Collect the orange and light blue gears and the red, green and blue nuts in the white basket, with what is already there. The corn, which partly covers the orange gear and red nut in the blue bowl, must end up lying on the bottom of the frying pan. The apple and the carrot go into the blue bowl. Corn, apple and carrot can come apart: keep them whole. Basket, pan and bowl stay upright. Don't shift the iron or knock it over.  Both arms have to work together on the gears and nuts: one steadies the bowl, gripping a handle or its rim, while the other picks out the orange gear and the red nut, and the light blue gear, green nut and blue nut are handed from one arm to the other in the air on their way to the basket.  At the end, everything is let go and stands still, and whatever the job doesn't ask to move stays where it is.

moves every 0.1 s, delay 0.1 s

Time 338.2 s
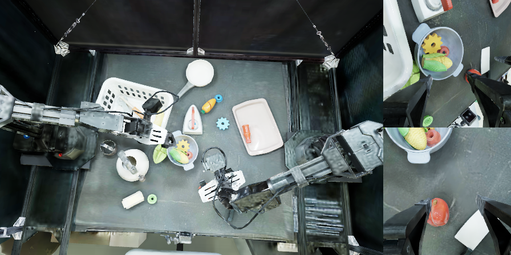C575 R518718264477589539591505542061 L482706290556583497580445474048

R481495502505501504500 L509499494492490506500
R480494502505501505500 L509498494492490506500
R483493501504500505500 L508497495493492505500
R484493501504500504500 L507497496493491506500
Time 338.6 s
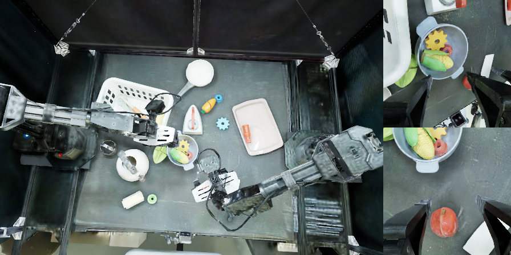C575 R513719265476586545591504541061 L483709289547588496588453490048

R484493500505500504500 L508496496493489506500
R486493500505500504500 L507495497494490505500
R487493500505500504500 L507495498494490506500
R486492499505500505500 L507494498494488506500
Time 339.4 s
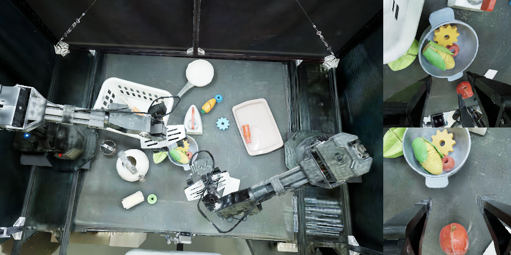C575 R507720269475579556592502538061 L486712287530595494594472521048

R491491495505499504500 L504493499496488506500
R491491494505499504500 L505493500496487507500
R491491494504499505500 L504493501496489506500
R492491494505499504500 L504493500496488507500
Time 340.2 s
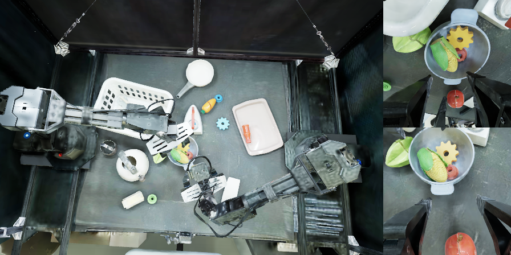C575 R504720270474571566593500537061 L487714286511599491586495551048

R491491494507499505500 L504493501498482510500
R491491494507499505500 L504493500498481511500
R491491494507499505500 L504494500498481511500
R491491494507499504500 L504493500499481511500
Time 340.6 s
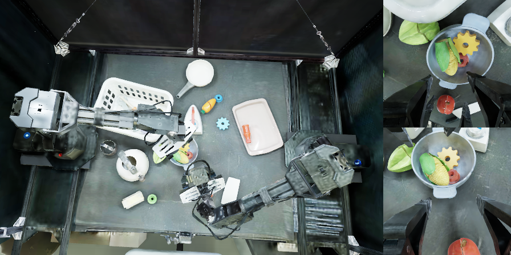C575 R502721270473564572593499536061 L488715285498600491573508568048

R492490494505499504500 L503492501499487507500
R494489493503499504500 L503490501499492503500
R495490493502499503500 L503489502500496500500
R496490493501499503500 L503489502
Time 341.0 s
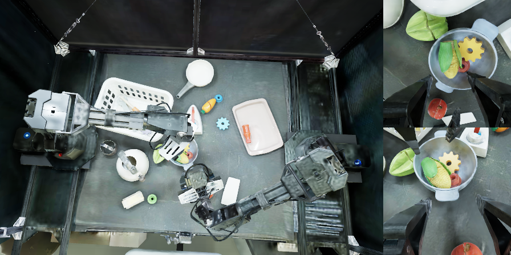C575 R501721270473560576594497535061 L488716285489599489561515578048

R496489492500498503500 L502489501
R495489493500498503500 L502490502
R496490493499498503500 L502490501
R496490493499498503500 L502489501
R496489493499499503500 L502489501
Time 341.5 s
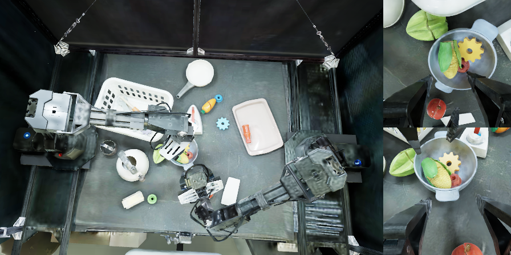C575 R501721270473559576594497535061 L488716285489599490560515578048

R496489493500499503500 L502489501
R496489492500498503500 L502489502
R497490493500498503500 L502489502
R496490493500498503500 L502489501
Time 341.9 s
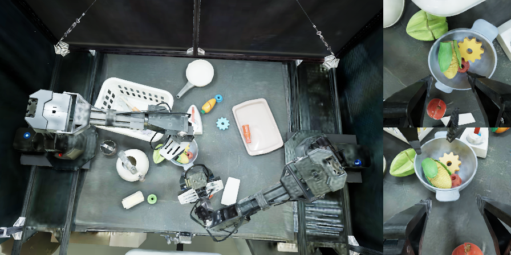C575 R501721270473559576594497535061 L488716285489599490560515578048

R497491493499498503500 L502490501
R497490493499498503500 L502491501
R497490493500498503500 L502493501
R497490494500499503500 L501496501
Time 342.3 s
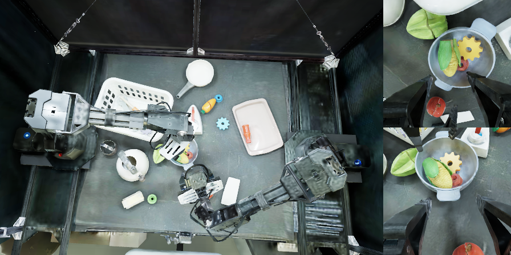C575 R501721270473559576594498535061 L488714285490599490560515579048

R497490494 L500497500
R498490494 L500498500
R497490493
R497490493
R497490493
R497491493
R497491493
R497491494
R497491495
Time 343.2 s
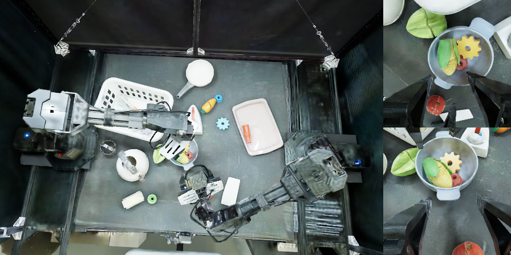C575 R501721270473559576594498535061 L489714286490599490560514579048

R497491495
R497491495
R496495497 L500504499
R495500498 L502507498
R496503500 L502510497
R496507501500498501500 L501512497
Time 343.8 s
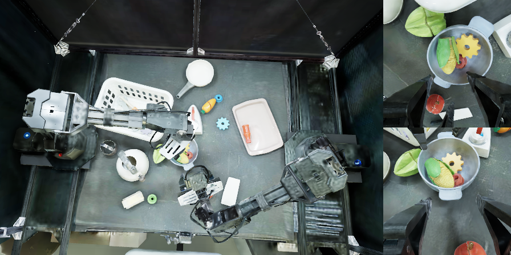C575 R500720269471559576593499536061 L489714286492599490560513579048

R497508502 L500514496
R498509504 L499516496
R499509506 L497517496499501503500
R500509507 L496518496499501503500
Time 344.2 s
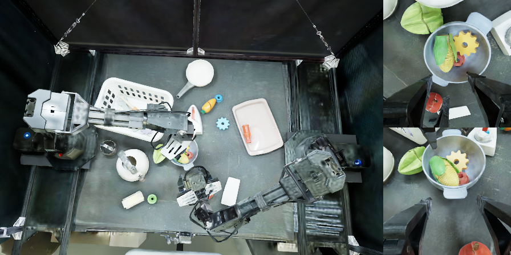C575 R499722269469559575593501538061 L491714285494599489560512579048

R501509508 L496518497500501503500
R500508508 L495518497500501504500
R500509509 L495517497500501504500
R501508509 L495517497500501503500
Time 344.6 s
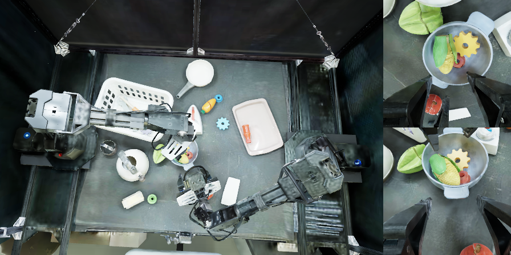C575 R498724269468559575592501538061 L491716285494599489559513579048

R500508509 L495517497500501503500
R500507508 L495517498500501503500
R501507510 L495517498500501503500
R501507509 L495518498500501504500
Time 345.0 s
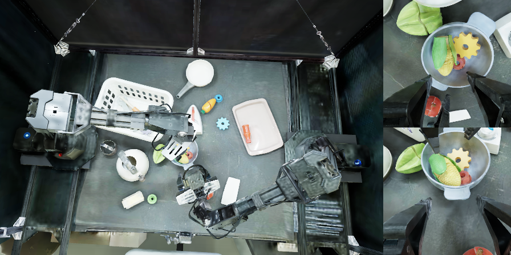C575 R498725270468559575592501538061 L491718285494599489559512580048

R501507509 L495518498500501504500
R500508509 L495517497500502503500
R501507509 L495516497500501503500
R501506508 L494514497500501503500
